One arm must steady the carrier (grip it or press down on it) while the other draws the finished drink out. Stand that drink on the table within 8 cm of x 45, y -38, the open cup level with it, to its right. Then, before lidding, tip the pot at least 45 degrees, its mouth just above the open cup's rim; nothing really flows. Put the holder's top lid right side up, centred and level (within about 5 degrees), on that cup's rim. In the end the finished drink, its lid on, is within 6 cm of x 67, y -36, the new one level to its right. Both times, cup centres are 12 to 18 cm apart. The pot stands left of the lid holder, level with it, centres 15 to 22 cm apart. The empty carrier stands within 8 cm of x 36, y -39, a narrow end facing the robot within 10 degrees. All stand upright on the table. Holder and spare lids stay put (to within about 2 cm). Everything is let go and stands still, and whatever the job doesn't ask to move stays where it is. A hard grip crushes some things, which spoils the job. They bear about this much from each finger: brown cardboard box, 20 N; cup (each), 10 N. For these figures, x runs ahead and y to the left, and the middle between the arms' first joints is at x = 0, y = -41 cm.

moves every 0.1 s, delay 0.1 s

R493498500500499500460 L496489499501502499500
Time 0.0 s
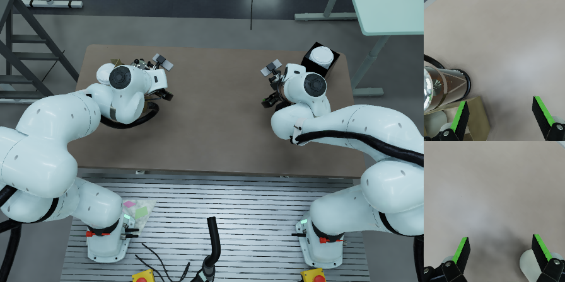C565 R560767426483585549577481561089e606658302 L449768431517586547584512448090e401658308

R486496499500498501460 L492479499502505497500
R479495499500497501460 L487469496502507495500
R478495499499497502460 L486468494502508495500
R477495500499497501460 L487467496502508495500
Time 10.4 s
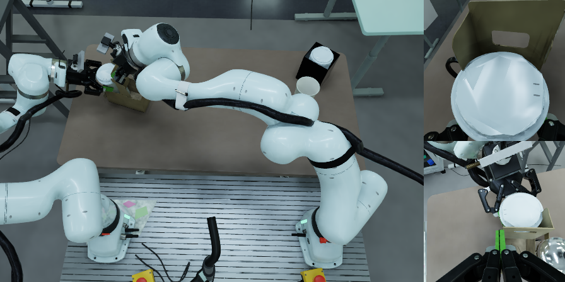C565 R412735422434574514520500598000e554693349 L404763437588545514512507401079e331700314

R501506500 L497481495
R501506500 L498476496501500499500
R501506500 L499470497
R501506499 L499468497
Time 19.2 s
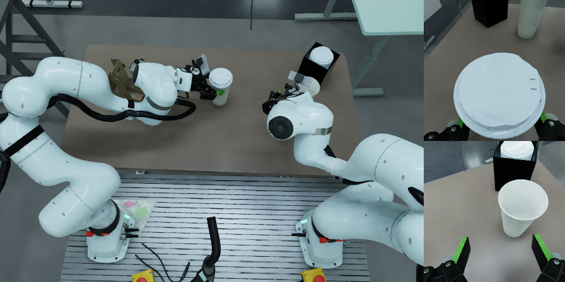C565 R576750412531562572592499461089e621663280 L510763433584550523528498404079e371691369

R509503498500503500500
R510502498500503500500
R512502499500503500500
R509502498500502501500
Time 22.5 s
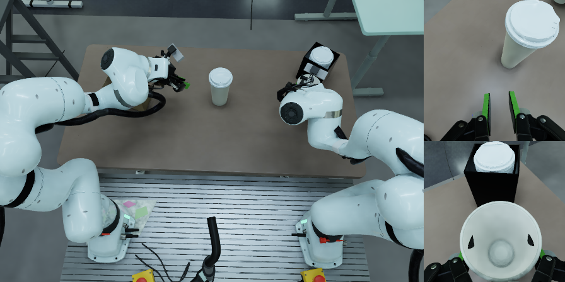C565 R592757427537562569588500452079e613659293 L474755429557577529559486421030e383661321

R500495499 L471503496488487512500
R500504499 L472502497489488511500
R499501500 L473502497489488511500
L472502497489487511500
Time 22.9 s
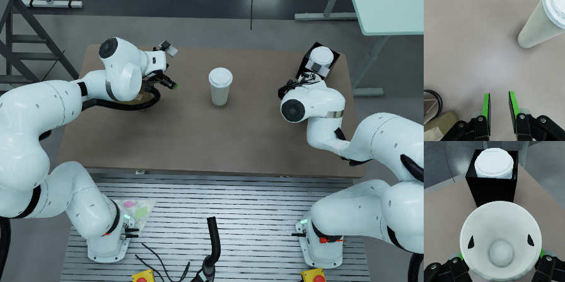C565 R592754426538562569588500452079e615660290 L462755427540588525575485435030e388659312

L472502498489487512500
L473501498489488512500
L473502498489488511500
L475501498490488510500
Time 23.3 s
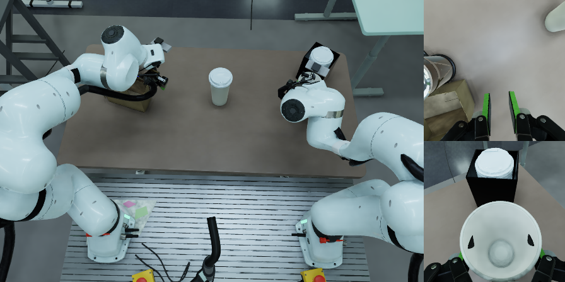C565 R592754426537562569588500452079e615659290 L450756426521596516587489452030e391659311

L479501498492490508500
L484501498493493507500
L492502500496496504500
L494502500497496503500
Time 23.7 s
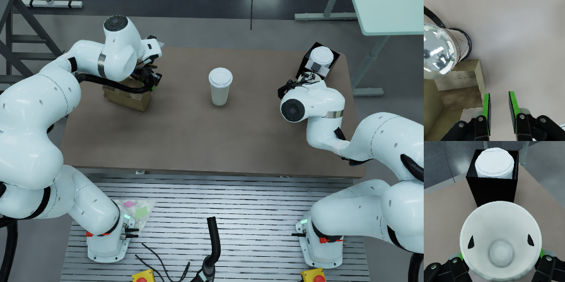C565 R592754426537562569588500452079e615659290 L441756426509599508593495464030e394658313

L494502499497496503500
L491502499496496504500
L494501500497496503500
L494502500497497503500
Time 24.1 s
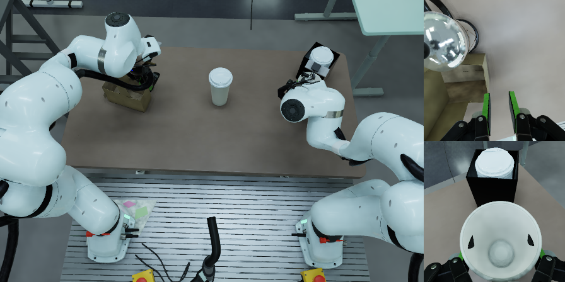C565 R592754426538562569588500452079e615659290 L438756425505600504595497468030e395658314

L493502499497497503500
L494501499496497503500
L498501500498498502500
hold
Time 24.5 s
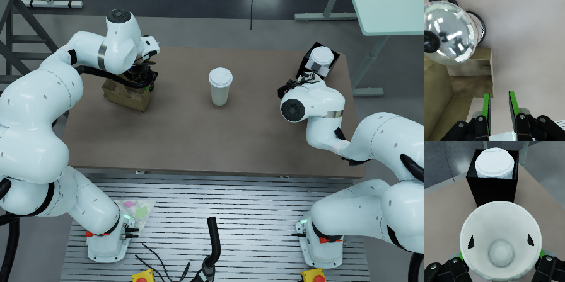C565 R592754426538562569588500452079e615659290 L435756425501600501596499472030e396658315

L501502500
L501502500
L501502500
L501502500
L501501500
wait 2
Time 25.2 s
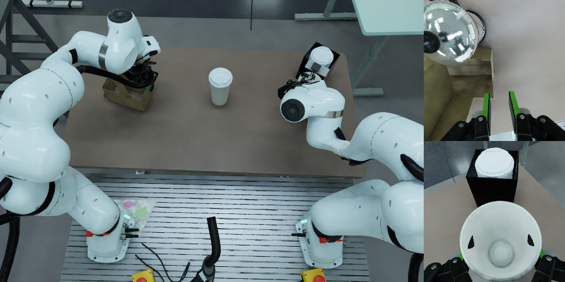C565 R592754426538562569588500452079e615659291 L435756425500600500596500473030e397658316

hold
R493501502500498500500 L499506501
R486501503 L498511501
R475501505501496500500 L496520502
R468501505501495500500 L494524503
R465501505501495500500 L495526502
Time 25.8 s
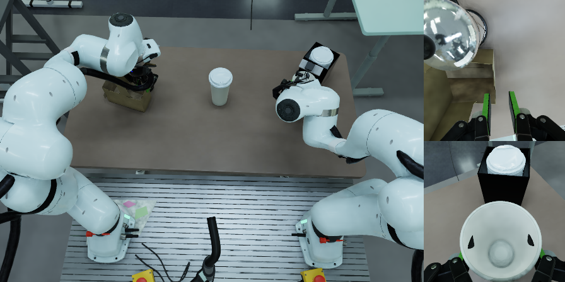C565 R587755427535562570589500455079e614659293 L434760426500600500596500473030e397658317

R467501506500495500500 L498525502
R466501506500495500500 L500523500
R466501506500495500500 L500523500
R466501506500495501500 L500514500
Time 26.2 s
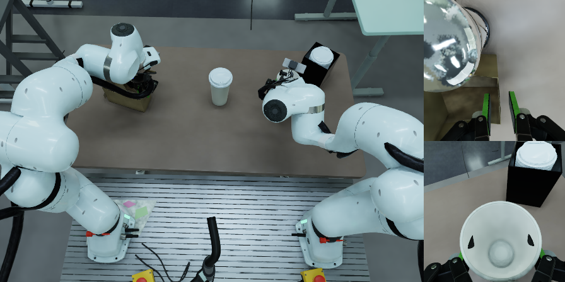C565 R571755430529562573593500464079e610658300 L433772426500600500596500473030e400658321

R466501506500495501500 L501505501
R466501506500495500500 L501498500500501499475
R466502506501495500500 L500499499500501499475
R467502506501496500500 L500499499500500500478
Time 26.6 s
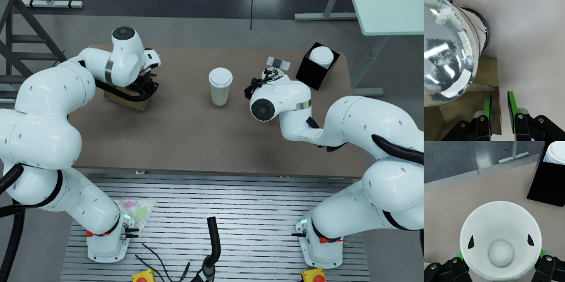C565 R557756433523562575596500471079e606658306 L433774427500600500596500473021e401659323

R468502506501495500500 L500499499500500500489
R480511504 L497499493500501500500
R491519502 L492500488500502500500
R499520500 L486499479500504500500
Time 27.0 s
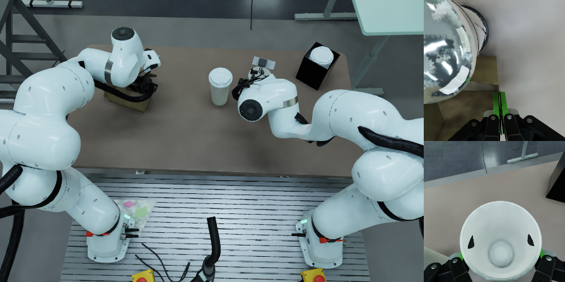C565 R546757435519562576597500476079e602658312 L433774426500600500596500473005e400658322

R499513500 L483499474500505500496
R499505500 L482500471500505500514
L482500471500505500500
L482501472500505500500
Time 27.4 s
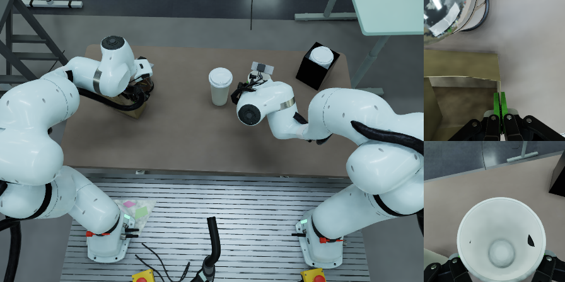C565 R546764435519562576597500476079e599658316 L426774415500600500594500466007e392659311

L482500472500505500494
L482500472501505500485
L482499472501505500488e488507465
L482500472500505500500e490509465
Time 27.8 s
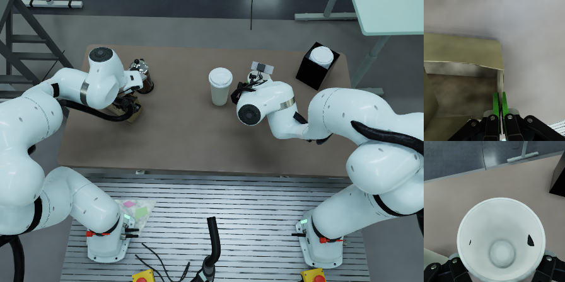C565 R546764435519561577597500476079e599658316 L419774404501600500591499459005e385661299

L481500472500505501500
L490500484500503501500
L491500486501503500496
L490500486500504500514
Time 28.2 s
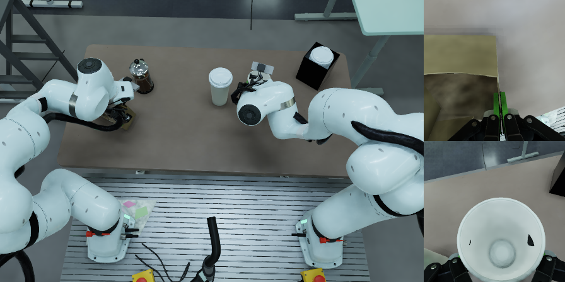C565 R546764435519561577597500476079e599658315 L413774394500600500589500454004e380665287

L487500482500503500500
L491500488
L494500493500501501488
L495500493500502501486
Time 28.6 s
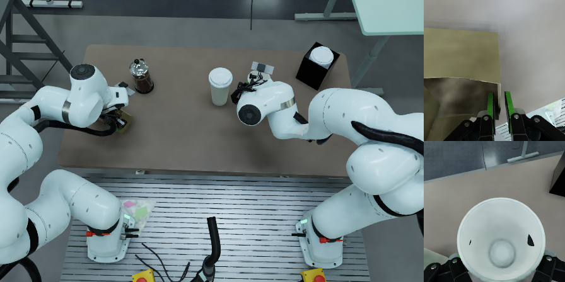C565 R546764435519561577597500476079e599658315 L409774389501600500587499451017e378668280

L494499492500502500489
L494499492
L494500493
L495500494500501501500
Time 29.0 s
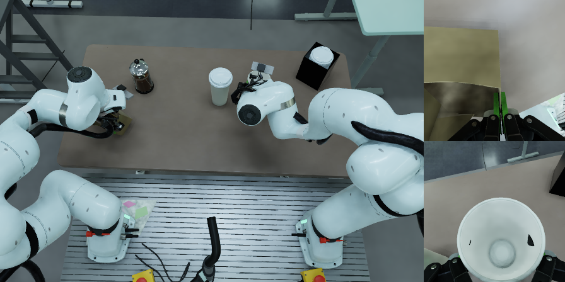C565 R546764435519561577597500476079e599658315 L408774386501600499586499449004e377670277

L495500494500502501496
L496500495500502500514
L497500497
L498500499
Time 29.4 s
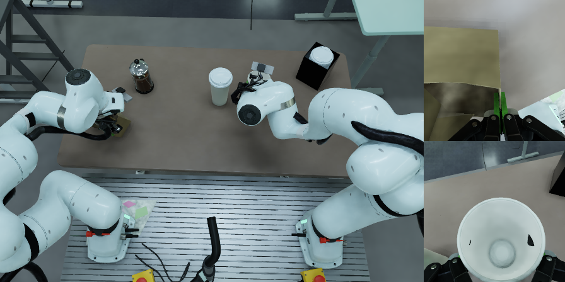C565 R546764435519561577597500476079e599658315 L406774384500600499585499447007e376671274

L499500500501500500494
L499500500501500501486
L499500500500500501488
hold
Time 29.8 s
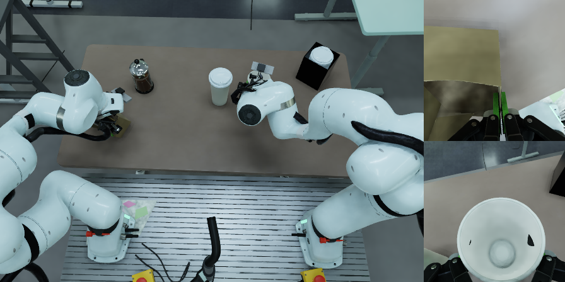C565 R546764435519561577597500476079e599658315 L406774384500600500585500447005e376672273

hold
hold
hold
hold
R500500500500500500510
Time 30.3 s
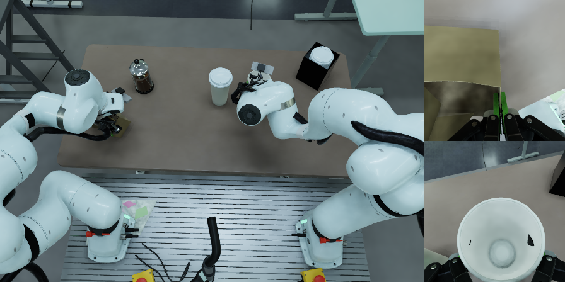C565 R546764435519561577597500476079e599658315 L406774384500600500585500447005e376672274

R500499499500500500511
R500499499500500500508
hold
R499496494
